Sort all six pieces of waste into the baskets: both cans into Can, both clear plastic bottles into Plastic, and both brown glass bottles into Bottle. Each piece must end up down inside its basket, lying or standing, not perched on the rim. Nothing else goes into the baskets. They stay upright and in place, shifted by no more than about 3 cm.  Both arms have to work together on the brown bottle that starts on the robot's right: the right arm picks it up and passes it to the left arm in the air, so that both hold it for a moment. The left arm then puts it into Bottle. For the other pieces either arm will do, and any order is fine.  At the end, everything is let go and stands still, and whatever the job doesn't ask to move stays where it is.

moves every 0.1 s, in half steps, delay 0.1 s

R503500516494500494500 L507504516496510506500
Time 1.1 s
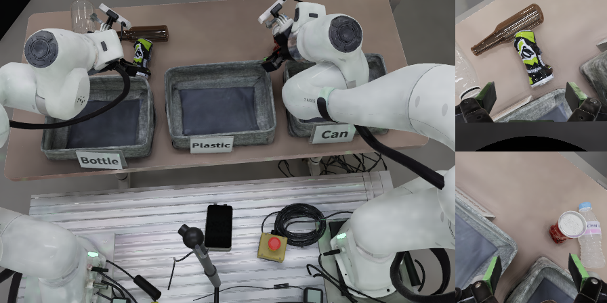C567 R533722426475582552572480567087e597624302 L428725422517583554588512454087e387625289

R507500530488500489500 L516508533492520510500
R511498559477498479500 L529514565481536515500
R513498571471498475500 L536518584477548521500
R514494577471500473500 L543518598473554525500
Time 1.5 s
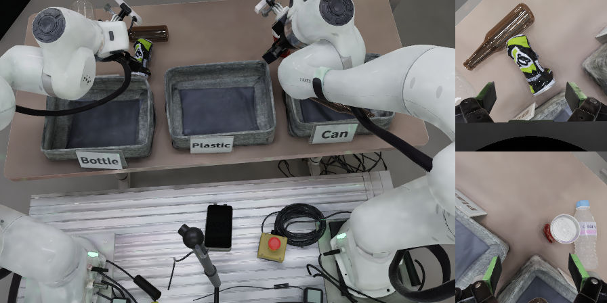C567 R535722433483589542569480570087e594624309 L432728429518589543575515436087e389625301

R513494571475498475500 L545518600473556527500
R510498547481498481500 L545518598473556525500
R506498534486500489500 L543516600473556525500
R505498514494500496500 L540516590475552523500
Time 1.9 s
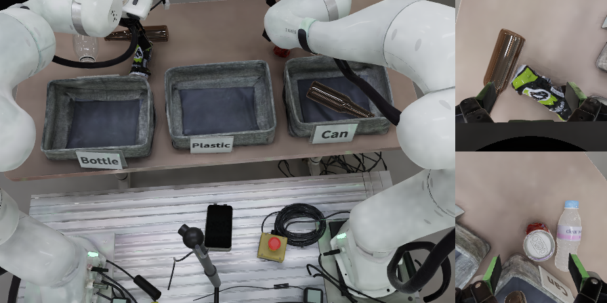C567 R537722446498596526565482573087e588625324 L441733449512598518538512408087e401633328

R502498504 L536514586477548523500
L523508561483532517500
L516502543489520512500
L505496516496510504500
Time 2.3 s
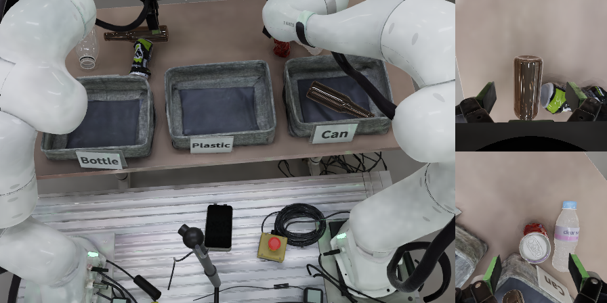C567 R537722447499597525565482574087e587626327 L448736463501600501509501400087e411648349

L500496504
hold
hold
hold
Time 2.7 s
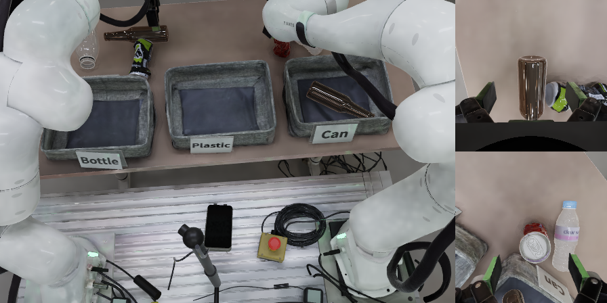C567 R538721447499597525565482574087e587626327 L448736465500600500506500400087e412651352

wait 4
R504520502 L500516502
R506542506 L500532502
R507558512 L500554502
R505556514 L500564502
R506542510 L500556502
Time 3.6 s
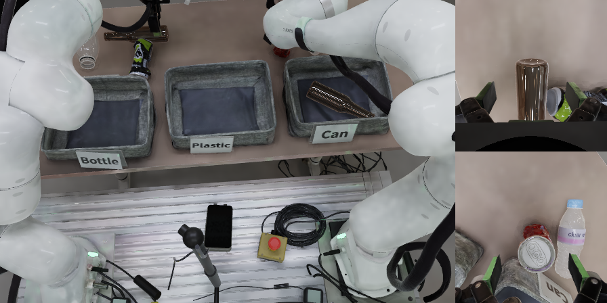C567 R539730447499597524565482574087e586627330 L448744465500600500506500400087e412652353

R504534508 L500544502
R504522506502500500460 L502532502
R502512506502500500460 L502530502
R500502504502502500460 L502520502500500500460
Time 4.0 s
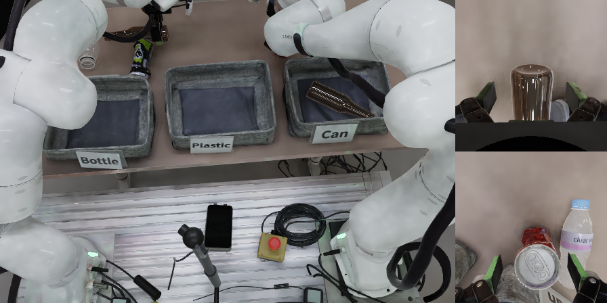C567 R539736448499597525565482574080e585627333 L448753465500600500506500400087e413654354

R500500504500502500460 L500510502500500500460
R500500504500500500460 L500500502500500500460
R500500502500500500460 L500500502500500500460
R500480502500500500460 L502500502500500500460
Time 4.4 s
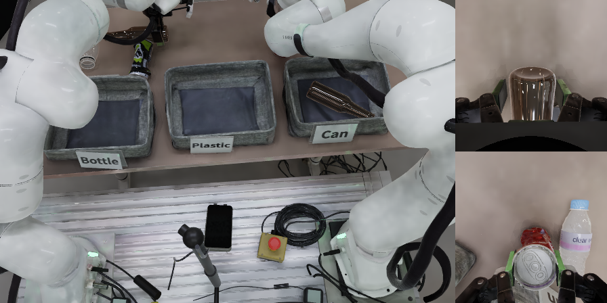C567 R539736449499597525565482574049e585627333 L448755465500600500506500400058e413654355

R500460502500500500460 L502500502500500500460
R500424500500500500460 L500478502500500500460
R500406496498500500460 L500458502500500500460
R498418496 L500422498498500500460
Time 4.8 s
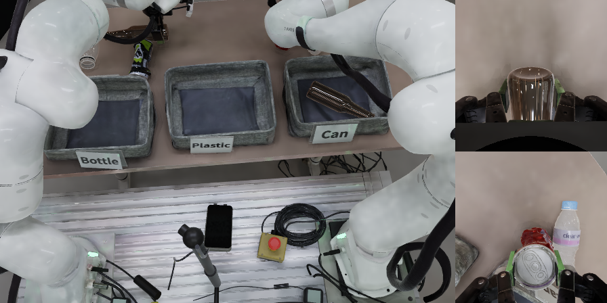C567 R540725449499597526565481573048e586626330 L448752465500600500506500400052e413654355

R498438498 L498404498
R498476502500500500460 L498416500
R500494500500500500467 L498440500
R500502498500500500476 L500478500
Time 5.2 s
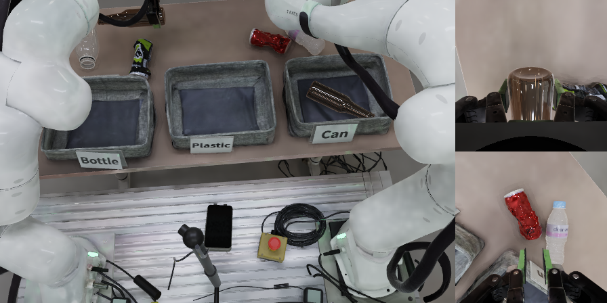C567 R540715449500597525565481573021e588625326 L448735465501600500506500400052e412651352

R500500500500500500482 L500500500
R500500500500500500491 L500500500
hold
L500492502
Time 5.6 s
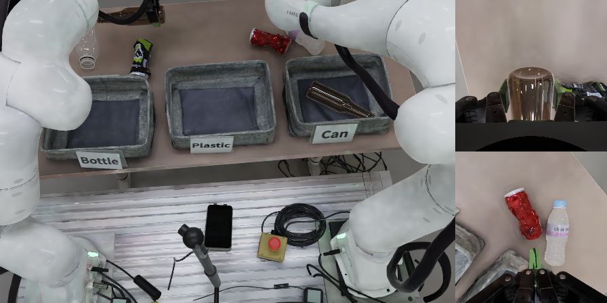C567 R540715449500597525565481573000e588625326 L448734465501600499506499400052e412651352

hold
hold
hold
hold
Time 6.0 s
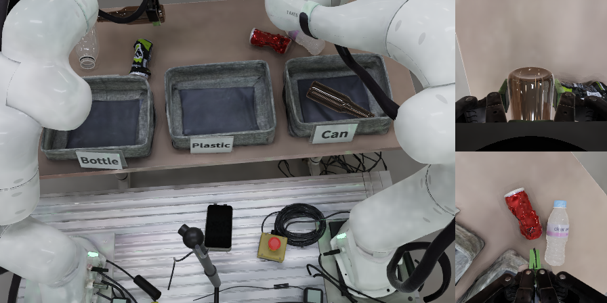C567 R540715449500597525565481573000e587626326 L448733465500600499506499400052e411650352

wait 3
R496514506496492502540 L495490482504500498490
R489530512494484504540 L492480466508500498490
R481554523488474509540 L481468431514502501490
R475566531485466511540 L478466411518502503490
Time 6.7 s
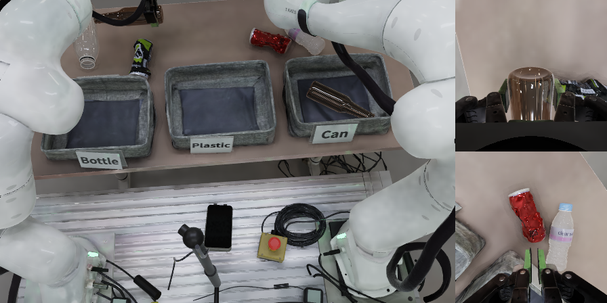C567 R538720450496598521559485580016e586627330 L447730461501600503505503400052e409644345

R474566533485464511540 L473472393522500501490
R475560531488468509540 L467478386524500501490
R481540519490476508540 L465490382524500501490
R487526513492484506540 L467496382524500501490
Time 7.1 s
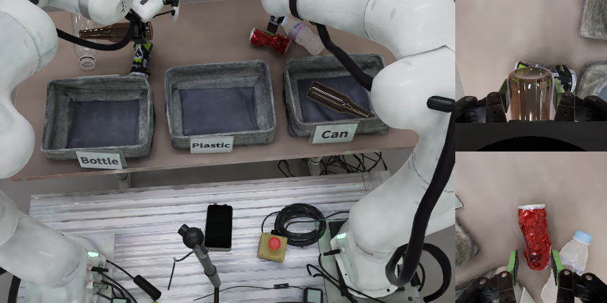C567 R534734455486599509539497592051e583631343 L441723439499598518505518402052e399629320

R494524506496492504532 L469510382522500501490
R496534502500498502523 L469518384522500501490
R498552502502500500514 L473544397520500501490
R498562502502500500506 L474566409518500499490
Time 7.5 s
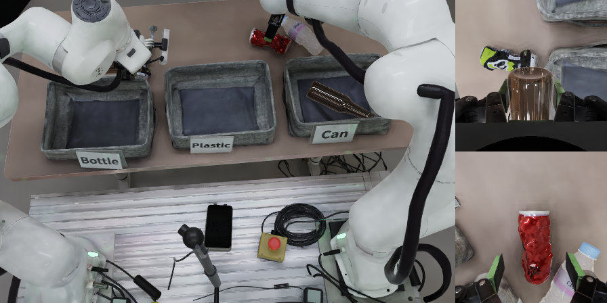C567 R533740456484599505534500594084e582634348 L435725415498594533504533406052e387625296

R498556502 L483588441512500499490
R498544504 L491594470508500498490
R498532502 L498576496
R498530502 L502560504
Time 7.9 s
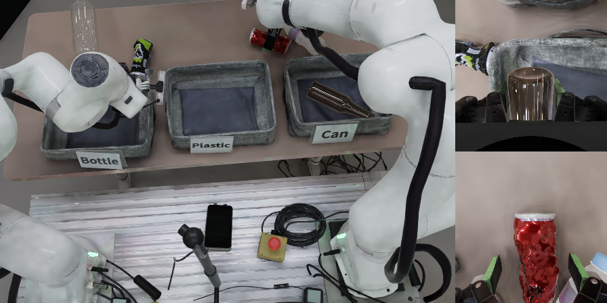C567 R533751456484599506534500594087e581636351 L432743403498592540504540408052e386625289

R498520502500500500460 L502538504
R498508502500500500460 L500532502
R498500502500500500460 L502520500500500500514
R500500500500500500460 L500510502500500500514
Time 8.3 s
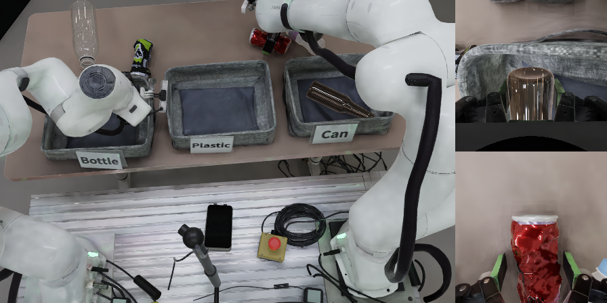C567 R532754456484599506534500594071e580637353 L432751404498592540504540408052e390625296

R500500500500500500460 L502500502502500500514
R500500500500500500460 L500502500500500500507
R500480500500500500460
R500458500500500500460
